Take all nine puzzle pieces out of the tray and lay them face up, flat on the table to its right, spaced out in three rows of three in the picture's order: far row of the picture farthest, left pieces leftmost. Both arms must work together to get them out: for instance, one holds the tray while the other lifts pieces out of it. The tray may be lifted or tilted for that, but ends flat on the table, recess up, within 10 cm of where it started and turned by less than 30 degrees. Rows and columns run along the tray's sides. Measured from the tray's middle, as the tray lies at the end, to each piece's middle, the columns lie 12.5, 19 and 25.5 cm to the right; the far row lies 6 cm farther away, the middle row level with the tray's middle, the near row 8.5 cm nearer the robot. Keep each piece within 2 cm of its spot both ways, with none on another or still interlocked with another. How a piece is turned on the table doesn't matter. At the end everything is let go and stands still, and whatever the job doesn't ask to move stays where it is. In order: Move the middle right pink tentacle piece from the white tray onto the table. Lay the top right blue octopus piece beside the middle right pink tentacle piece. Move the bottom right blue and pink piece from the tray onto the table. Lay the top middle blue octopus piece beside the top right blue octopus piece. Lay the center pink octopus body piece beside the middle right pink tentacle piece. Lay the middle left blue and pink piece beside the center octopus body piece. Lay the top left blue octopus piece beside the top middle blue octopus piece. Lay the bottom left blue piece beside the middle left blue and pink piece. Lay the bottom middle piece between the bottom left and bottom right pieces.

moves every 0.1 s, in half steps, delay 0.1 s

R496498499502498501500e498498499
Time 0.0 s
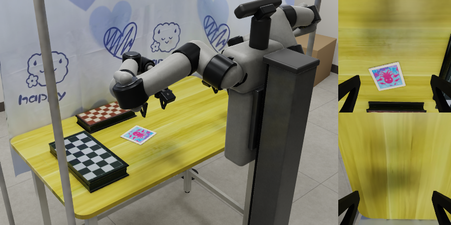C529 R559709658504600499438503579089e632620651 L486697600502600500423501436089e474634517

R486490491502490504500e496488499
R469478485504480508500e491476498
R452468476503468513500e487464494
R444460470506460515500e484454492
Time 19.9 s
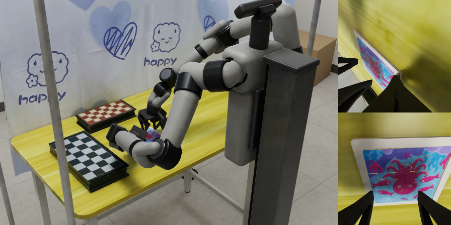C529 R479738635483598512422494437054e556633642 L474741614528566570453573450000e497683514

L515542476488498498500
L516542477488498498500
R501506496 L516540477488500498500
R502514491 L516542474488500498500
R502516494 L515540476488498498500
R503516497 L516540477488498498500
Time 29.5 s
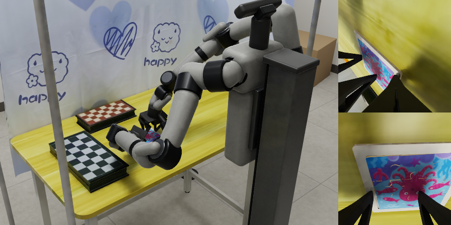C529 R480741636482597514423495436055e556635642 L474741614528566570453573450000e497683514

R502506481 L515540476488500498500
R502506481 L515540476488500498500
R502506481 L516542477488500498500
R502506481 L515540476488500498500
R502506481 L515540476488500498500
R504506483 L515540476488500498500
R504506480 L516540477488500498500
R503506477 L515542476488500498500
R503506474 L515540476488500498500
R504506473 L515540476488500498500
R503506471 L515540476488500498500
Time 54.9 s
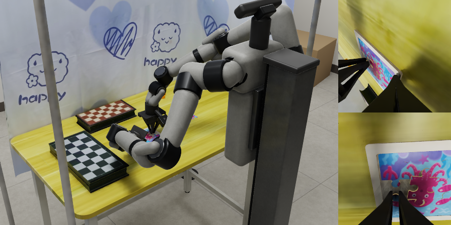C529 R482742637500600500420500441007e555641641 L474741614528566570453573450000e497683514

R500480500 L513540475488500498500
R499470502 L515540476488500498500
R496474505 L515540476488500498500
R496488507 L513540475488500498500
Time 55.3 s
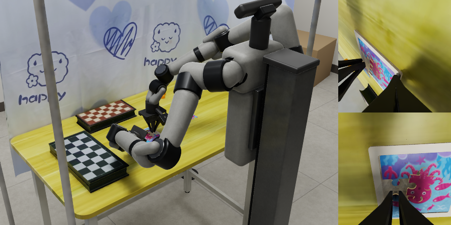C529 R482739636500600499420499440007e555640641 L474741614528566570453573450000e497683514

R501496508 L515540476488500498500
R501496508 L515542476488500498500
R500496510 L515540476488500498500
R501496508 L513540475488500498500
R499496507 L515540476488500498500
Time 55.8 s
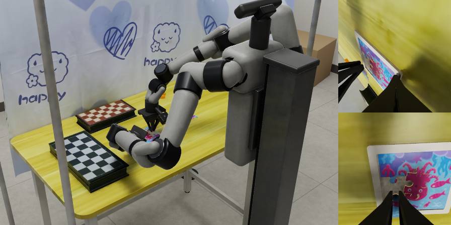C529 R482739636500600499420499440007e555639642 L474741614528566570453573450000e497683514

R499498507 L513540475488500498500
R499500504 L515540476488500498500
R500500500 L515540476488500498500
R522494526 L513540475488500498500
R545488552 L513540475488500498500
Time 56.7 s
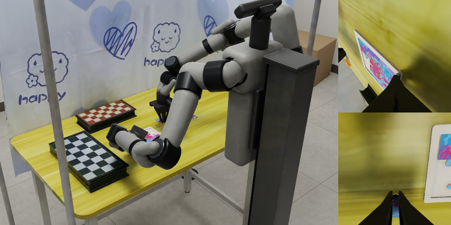C529 R496737653500600500420500440007e565634649 L474741614528566570453573450000e497683514

R588500598500494500493 L513542475488500498500
R588500598500496500493 L515540476488500498500
R585510595 L515540476488500498500
R576520583501498498493 L513540475488500498500
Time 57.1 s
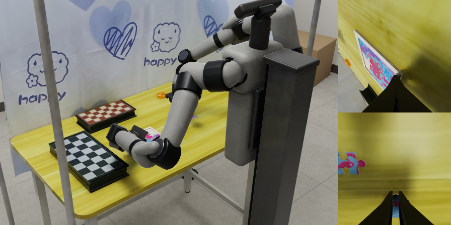C529 R512737672499600500422500437007e573632653 L474741614528566570453573450000e497683514

R544530541 L513540475488500498500
R518536507 L515540476488500498500
R497524487 L515540476488500498500
R491510485 L515542476488500498500
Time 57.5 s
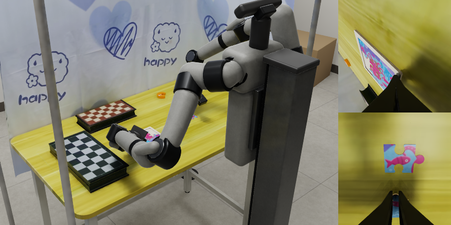C529 R521742681500600502422502438007e575634654 L474741614528566570453573450000e497683514

R495502491 L513540475488500498500
R497500495 L513540475488500498500
R497500495 L513540475488498498500
R498502496 L513540475488498498500
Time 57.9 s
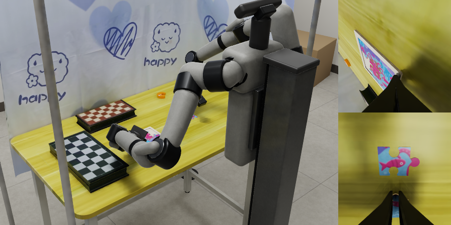C529 R520742680500600501422501437007e574634653 L474741614528566570453573450000e497683514

L513540475488500498500
L515540476488500498500
L513540475488500498500
L513540475488500498500
L513540475488500498500
R500500500500500500514 L513540475488500498500
R501500498500500500513 L515540476488500498500
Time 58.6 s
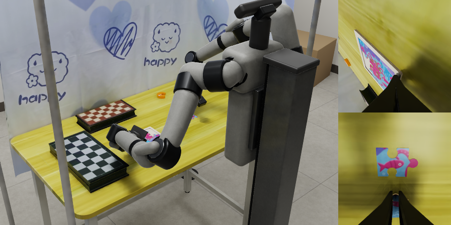C529 R520742680500600501423500437008e574635653 L474741614528566570453573450000e497683514

R500500500500500500511 L515540476488500498500
L513542475488500498500
L513540475488500498500
L515540476488500498500
R493482489 L513542475488500498500
R485464480 L513540475488500498500
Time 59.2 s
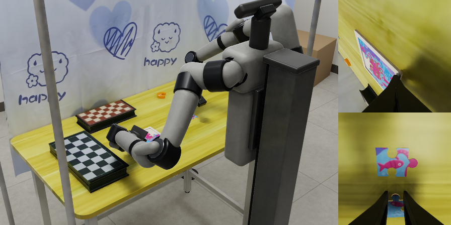C529 R520742680500600500423500437019e574634653 L474741614528566570453573450000e497683514

R452466445 L513540475488500498500
R429478426 L513540475488500498500
R419494400 L513540475488500498500
R412498386 L513540475488500498500
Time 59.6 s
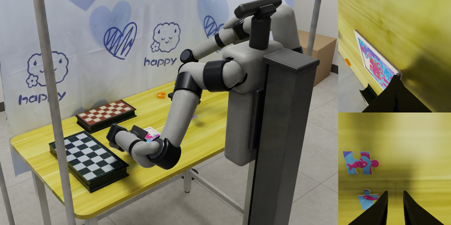C529 R511737669500600501422501437019e573631652 L474741614528566570453573450000e497683514

R414498390 L515540476488500498500
R418500391 L513540475488500498500
R418502391 L513540475488500498500
R417502390 L513542475488500498500
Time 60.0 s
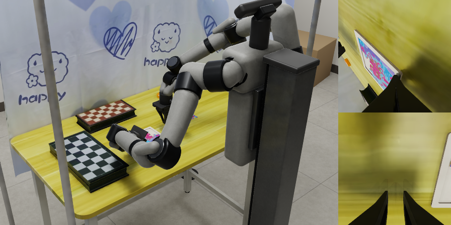C529 R495737648501600501423501437019e564634648 L474741614528566570453573450000e497683514

R438514421 L515542476488500498500
R467528458 L513540475488500498500
R494528492 L513540475488500498500
R502516507 L513540475488500498500
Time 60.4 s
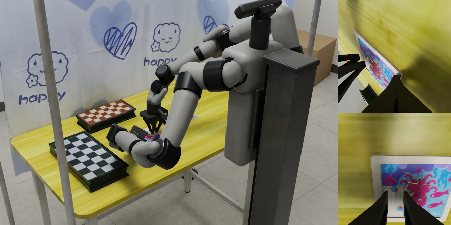C529 R484740633500600499423500436019e556639642 L474741614528566570453573450000e497683514

R501506506 L513540475488500498500
R499502504 L513540475488500498500
R499504502 L513540475488500498500
R500506503 L513540475488500498500
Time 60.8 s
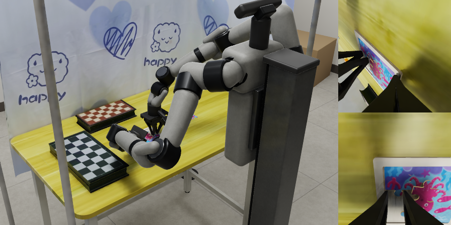C529 R485742634501600500423500436019e556640642 L474741614528566570453573450000e497683514

R499504502 L515540476488500498500
L515540476488500498500
L513540475488500498500
L513540475488500498500
L513540475488500498500
L513540475488500498500
L513540475488500498500
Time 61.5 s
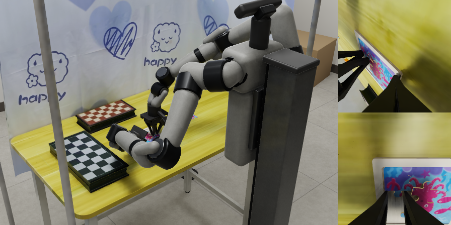C529 R485742634500600500423500436019e556640641 L474741614528566570453573450000e497683514

L513540475488500498500
R500500503500500500480 L513540475488500498500
R502500501500498500480 L513540475488500498500
R503502497498498499492 L515542476488500498500
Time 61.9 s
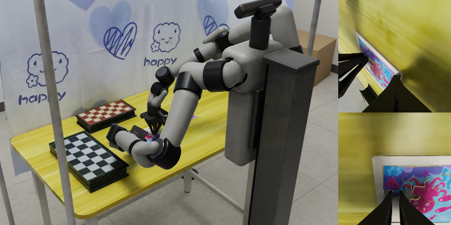C529 R484742635500600500423500437008e556640641 L474741614528566570453573450000e497682514

R501500498498498499493 L513540475488500498500
R501502498500500500493 L513542475488500498500
R503502500500500500493 L513540475488500498500
L513540475488500498500
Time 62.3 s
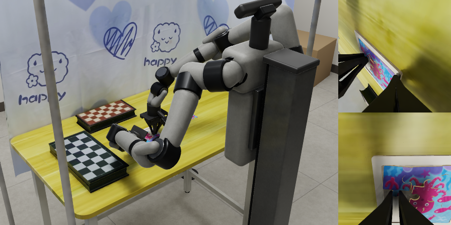C529 R484742635500600500423500436007e556640641 L474741614528566570453573450000e497682514

L513540475488500498500
R500496500 L513540475488500498500
R500492500 L513540475488500498500
R502482501 L513540475488500498500
R502472501 L513540475488500498500
R499474504 L513542475488500498500
R499486504 L513540475488500498500
R501496506 L513540475488500498500
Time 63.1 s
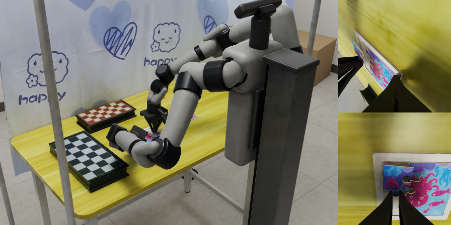C529 R484739634500600500423500436007e556638642 L474741614528566570453573450000e497682514

R500496503 L513542475488500498500
R500496503 L513540475488500498500
R500496503 L513540475488500498500
R500496503 L513540475488500498500
L513540475488500498500
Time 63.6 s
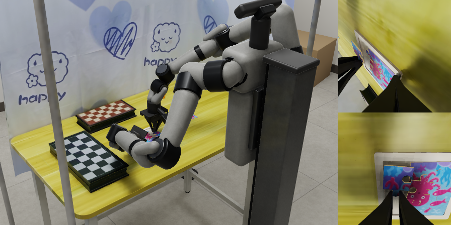C529 R484739635500600500423500436007e556638642 L474741614528566570453573450000e497682514

L513540475488500498500
L513540475488500498500
L513540475488500498500
R533494514 L513540475488500498500
R564488529 L513540475488500498500
R599492553 L513540475488500498500
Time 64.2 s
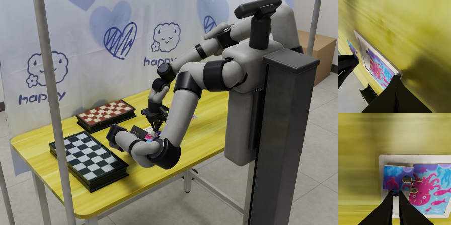C529 R488737635500600500424500435007e559636644 L474741614528566570453573450000e497682514

R613496567 L513540475488500498500
R622498566 L513540475488500498500
R619498564 L513542475488500498500
R617496562 L513540475488500498500
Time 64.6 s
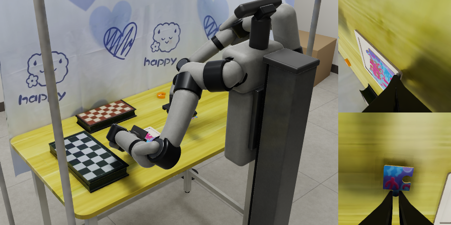C529 R510737645501600499423500436007e574627652 L474741614528566570453573450000e497682514

R618498561 L513540475488500498500
R606506556 L513540475488500498500
R596514550 L513542475488500498500
R557524526 L513540475488500498500
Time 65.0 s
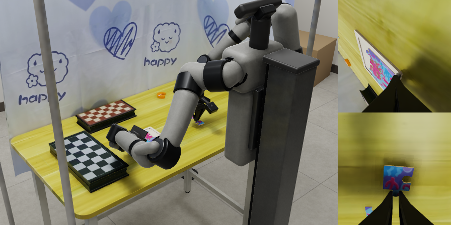C529 R532738657500600501423500437007e587621655 L474741614528566570453573450000e497682514

R523528506 L513540475488500498500
R499520494 L513540475488500498500
R497510495 L513540475488500498500
R496504502 L513540475488500498500
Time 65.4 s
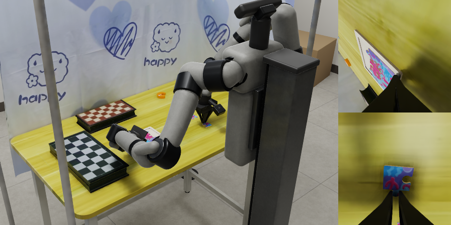C529 R538742658501600500423501437007e590622656 L474741614528566570453573450000e497682514

R496502502 L513540475488500498500
R496502502 L513540475488500498500
R496502499 L513540475488500498500
L513540475488500498500
L513540475488500498500
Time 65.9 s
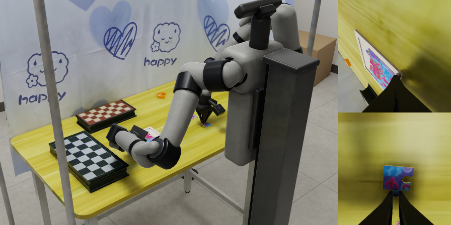C529 R538742659501600500423501436007e590622656 L474741614528566570453573450000e497682514

L513540475488500498500
L513540475488500498500
L513540475488500498500
R500500500500500500514 L513540475488500498500
R500500500500500500513 L513540475488500498500
R502500501500500500511 L513540475488500498500
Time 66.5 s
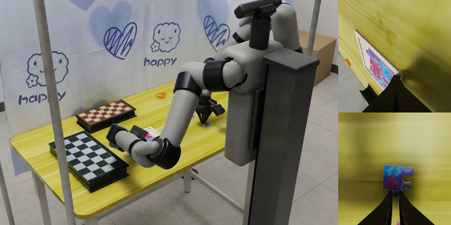C529 R538742658500600500423500436013e590623656 L474741614528566570453573450000e497682514

L513542475488500498500
L513540475488500498500
L513540475488500498500
R485484496500510500500 L513542475488500498500
R471466492500518500500 L513542475488500498500
R445468486500544500500 L513540475488500498500
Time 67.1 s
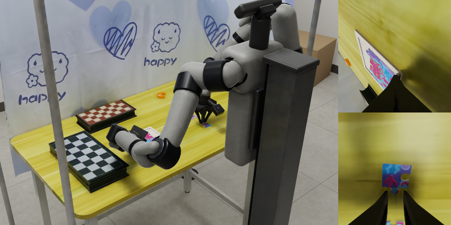C529 R536741658501600500421500439019e590623656 L474741614528566570453573450000e497682514

R428482480500564500500 L513540475487500500500
R437496476500572497500 L513542475487498500500
R446506461497570497500 L513540475488500498500
R448504465496572499500 L514540473488500498500
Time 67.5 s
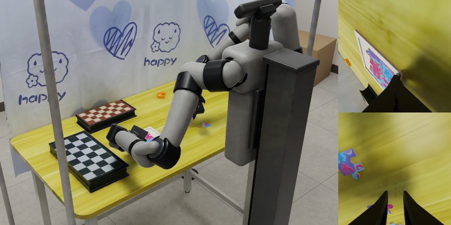C529 R523737657500600502402500480019e587624656 L474741614528566570453573450000e497682514

R450502469497572500500 L513540475488500498500
R450502469497572497500 L513540475488500498500
R450504464497570497500 L513542475488500498500
R442504463496570499500 L513540475488500498500
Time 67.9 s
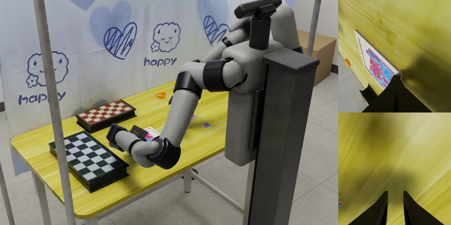C529 R512737653500600501405500532019e582631655 L474741614528566570453573450000e497682514

R441506465496572499500 L513540475488500498500
R428506464497570500500 L513540475488500498500
R416506457497566500500 L513542475488500498500
R392508445496536499500 L513542475488500498500
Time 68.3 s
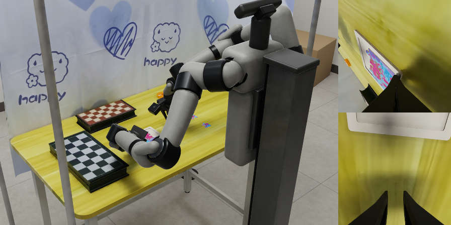C529 R499736650500600501434499575019e570642651 L474741614528566570453573450000e497682514

R377508438496508499500 L513540475488500498500
R405514448 L513540475488498498500
R436522458496496502500 L513540475488498498500
R481524479 L513540475488500498500
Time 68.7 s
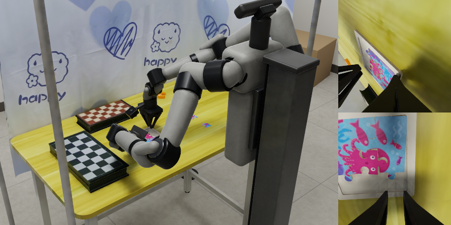C529 R479739642500600500442500581019e553647638 L474741614528566570453573450000e497682514

R502516494 L513542475487500500500
R504506495 L513540475487500500500
R503506497 L513540475487500500500
R503506497 L513540475487500500500
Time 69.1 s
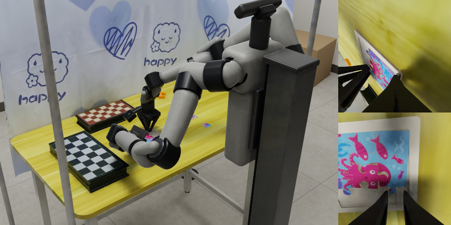C529 R479742641501600500442501582019e550649635 L474741614528566570454573450000e497682514

R501506496 L513540475487500500500
R500504497 L513540475487500500500
L513540475488500498500
L513540475488500498500
L513542475487500500500
L513540475487500500500
L513540475488500498500
L513542475488500498500
L513540475487500500500
R503502500500498500481 L513540475487500500500
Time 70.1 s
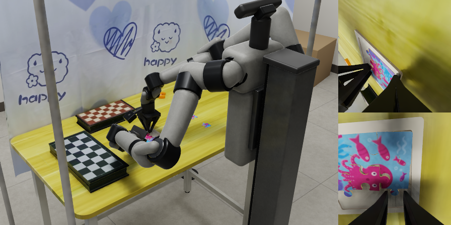C529 R479742640501600499442501582019e550649635 L474741614528566570454573450000e497682514

R503500500500498500481 L513540475488500498500
R501500496497500500492 L513540475488500498500
R503500500500500500493 L513540475487500500500
R502496501500500500493 L513542475487500500500
R502492501500500500493 L513542475488500498500
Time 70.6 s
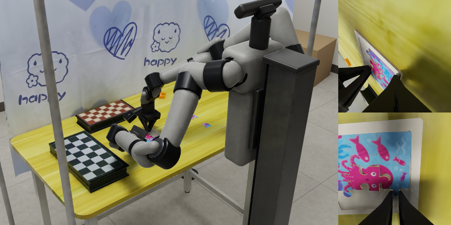C529 R478742640500600499442501581007e551649636 L474741614528566570454573450000e497682514

R502480501 L513540475488500498500
R500470500 L513542475487500500500
R499476502 L513540475488500498500
R499488502 L513540475488500498500
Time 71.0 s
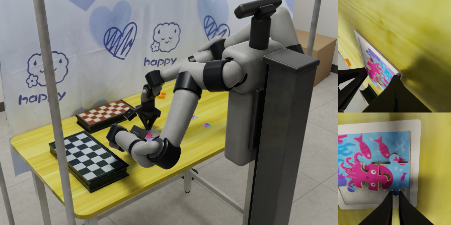C529 R478739640500600499441501581007e551648637 L474741614528566570454573450000e497682514

R503496500 L513540475488500498500
R503498500 L513540475487500500500
R503498500 L513542475487500500500
R503496500 L513540475488500498500
L513540475488500498500
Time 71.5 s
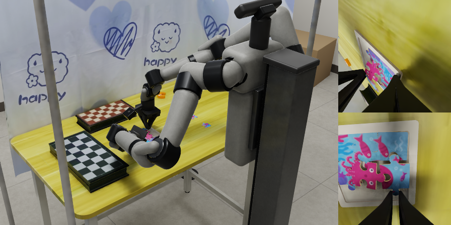C529 R478739640500600499441501581007e551647637 L474741614528566570454573450000e497682514

L513540475488500498500
L513540475487500500500
L513540475488500498500
L513540475488500498500
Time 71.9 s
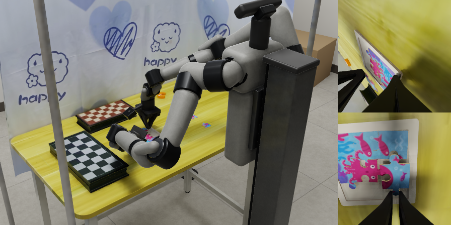C529 R478738640500600499441501581007e552647637 L474741614528566570454573450000e497682514

R524494527 L513542475488500498500
R548488558 L513540475488500498500
R577492599503500500493 L513540475488500498500
R590498618503498500493 L513540475487500500500
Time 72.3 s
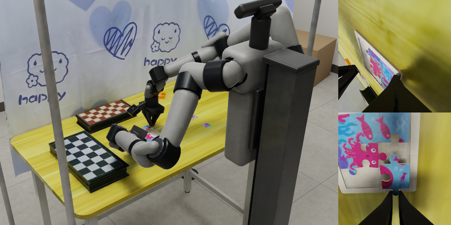C529 R484736646500600498441501581007e557645642 L474741614528566570454573450000e497682514

R596502620501494498493 L513540475487500500500
R592500615500494500493 L513540475488500498500
R583506604502494501493 L513540475488500498500
R577516595 L513540475487500500500
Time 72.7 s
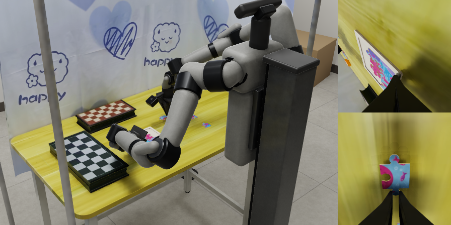C529 R502737668500600499438501578007e572640653 L474741614528566570453573450000e497682514

R548526555 L513540475488500498500
R519532524 L513542475488500498500
R498524499 L513540475488500498500
R492512494 L513540475488500498500
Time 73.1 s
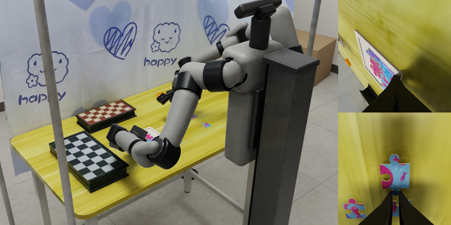C529 R511741677501600499438502578007e578640655 L474741614528566570453573450000e497682514

R490502500 L513540475488500498500
R493500502 L513540475488500498500
R493500502 L513540475488500498500
R493500502 L513542475488500498500
R495500503 L513540475488500498500
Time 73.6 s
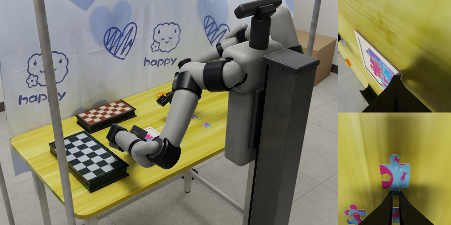C529 R511742677501600499437502578007e578641655 L474741614528566570453573450000e497682514

L513540475488500498500
L513540475488500498500
L513540475488500498500
L513540475487500500500
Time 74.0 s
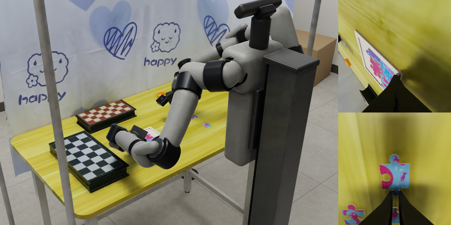C529 R510742677501600499437501578007e578641655 L474741614528566570453573450000e497682514

L513540475488500498500
R500502500500498500514 L513542475488500498500
R501502498500498500513 L513540475488500498500
R501502498500500500511 L513540475488500498500
L513542475487500500500
L513540475488500498500
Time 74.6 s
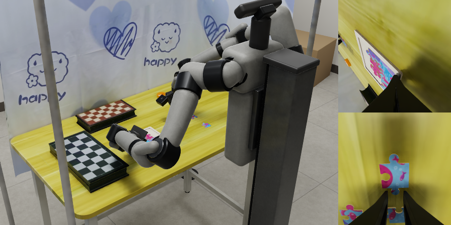C529 R510742677500600499436501577019e578640655 L474741614528566570453573450000e497682514

L513540475488500498500
L513540475488500498500
R495482491498494499500 L513540475488500498500
R487466484498486499500 L513540475487500500500
R470464467500462500500 L513540475488500498500
R457476454502442501500 L513540475488500498500
R461492450501432498500 L513540475487500500500
